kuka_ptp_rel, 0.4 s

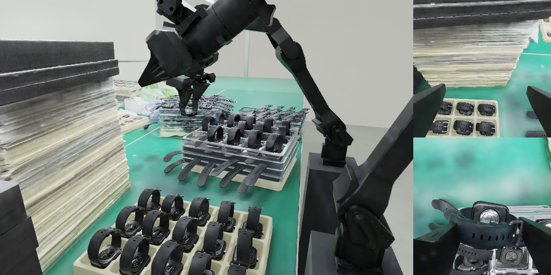R joints 18 125 132 -87 6 27, 432 -97 184, 20 -3 -98, -16 -99 0, 55. L joints 1 69 74 -42 0 -1, 353 225 298, 80 1 -60, 2 -100 1, 86. Camera 120 649 353, 31 -89 -33, -95 -32 0

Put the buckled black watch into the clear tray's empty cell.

R: PTP_REL {A1 3.73, A2 -6.10, A3 -15.03, A4 7.15, A5 -1.35, A6 -3.16}
R: GRIP(48.8)
